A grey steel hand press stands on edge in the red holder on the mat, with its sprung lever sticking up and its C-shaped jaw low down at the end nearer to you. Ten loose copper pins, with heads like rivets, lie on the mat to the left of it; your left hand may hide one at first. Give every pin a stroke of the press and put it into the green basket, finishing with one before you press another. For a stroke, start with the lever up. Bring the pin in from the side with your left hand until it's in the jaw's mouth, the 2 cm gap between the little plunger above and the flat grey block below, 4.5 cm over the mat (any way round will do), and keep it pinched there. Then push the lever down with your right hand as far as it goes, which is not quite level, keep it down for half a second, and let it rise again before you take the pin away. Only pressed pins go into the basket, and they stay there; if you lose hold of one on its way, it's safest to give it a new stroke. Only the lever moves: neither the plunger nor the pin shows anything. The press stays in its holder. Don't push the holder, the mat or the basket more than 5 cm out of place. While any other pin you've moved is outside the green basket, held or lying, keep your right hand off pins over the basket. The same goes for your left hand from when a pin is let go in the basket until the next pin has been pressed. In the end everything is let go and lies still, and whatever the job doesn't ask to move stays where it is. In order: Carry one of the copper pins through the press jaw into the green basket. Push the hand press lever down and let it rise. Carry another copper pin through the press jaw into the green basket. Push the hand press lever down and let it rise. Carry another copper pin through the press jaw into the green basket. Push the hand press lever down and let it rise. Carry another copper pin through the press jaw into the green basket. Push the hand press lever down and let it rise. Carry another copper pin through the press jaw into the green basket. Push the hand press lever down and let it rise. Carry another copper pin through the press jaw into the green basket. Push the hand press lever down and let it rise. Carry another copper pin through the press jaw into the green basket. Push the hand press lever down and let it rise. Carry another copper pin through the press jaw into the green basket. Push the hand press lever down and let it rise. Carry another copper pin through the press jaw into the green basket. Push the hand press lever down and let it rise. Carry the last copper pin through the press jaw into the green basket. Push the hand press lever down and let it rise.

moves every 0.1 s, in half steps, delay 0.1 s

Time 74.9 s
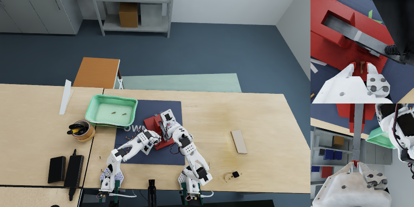C560 R510670323458552575587498550000 L508713318529593523424508565020

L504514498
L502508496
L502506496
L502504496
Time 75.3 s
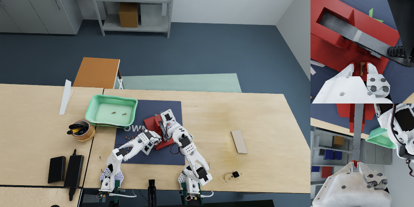C560 R510670323458552575587498550000 L508714318529593523424508565020

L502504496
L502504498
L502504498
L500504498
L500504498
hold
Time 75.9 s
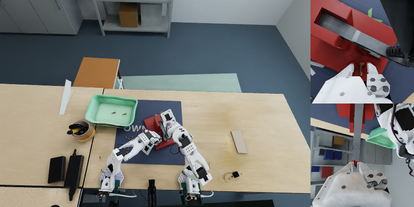C560 R510670323458552575587498550000 L509715318529593523425507566020

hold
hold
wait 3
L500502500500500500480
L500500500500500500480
